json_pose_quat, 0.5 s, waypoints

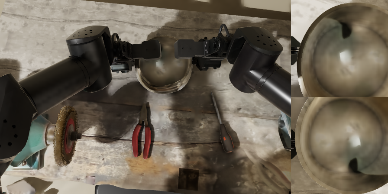R 609 -147 37, 23 27 -93, 97 1 25, 0. L 605 61 37, 26 -25 -93, -97 -4 -26, 0. Camera 232 20 883, 29 -1 -96, -2 -100 0
{"right": {"position": [0.609, -0.147, 0.037], "rotation": [0.010, -0.679, -0.711, -0.183], "gripper": 0.000}, "left": {"position": [0.605, 0.061, 0.037], "rotation": [0.003, -0.698, 0.692, -0.183], "gripper": 0.000}}

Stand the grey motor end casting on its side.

{"right": {"position": [0.647, -0.117, 0.061], "rotation": [-0.046, -0.624, -0.734, -0.263]}, "left": {"position": [0.630, 0.066, 0.061], "rotation": [0.075, -0.691, 0.672, -0.257]}}
